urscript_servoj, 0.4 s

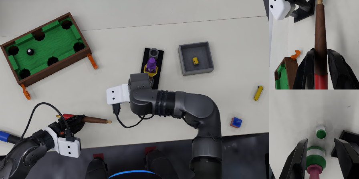R joints -85 -25 77 4 14 75 65, 283 -36 48, -1 0 -100, 100 1 -1, 35. L joints 12 70 0 -20 2 -26 -32, 230 135 95, 47 -71 -52, -68 8 -73, 18. Camera 75 -3 946, 26 -3 -96, -10 -100 0
servoj([-1.4871, -0.4445, 1.3360, 0.0688, 0.2475, 1.3090, 1.1402]) # right
rq_move(148) # right
servoj([0.2088, 1.2295, -0.0061, -0.3519, 0.0372, -0.4585, -0.5559]) # left
rq_move(200) # left

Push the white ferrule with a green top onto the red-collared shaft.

servoj([-1.4541, -0.4223, 1.3383, 0.1050, 0.2342, 1.2874, 1.1154]) # right
rq_move(145) # right
rq_move(255) # left
